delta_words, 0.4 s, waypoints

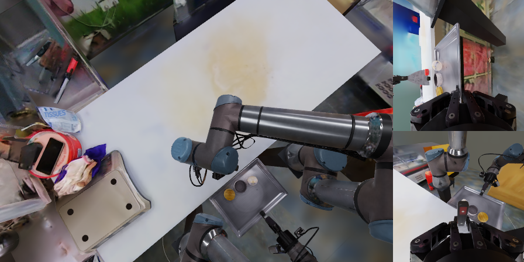R 143 748 -34, 61 77 -20, -29 -1 -96, 26. L 342 922 -285, -51 60 62, 37 80 -47, 7. Camera 904, 0 99 16, 100 0 0

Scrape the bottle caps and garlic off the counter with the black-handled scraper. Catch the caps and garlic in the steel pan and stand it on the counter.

R right 123 near 42 cw 4 close 26 L right 0 close 7
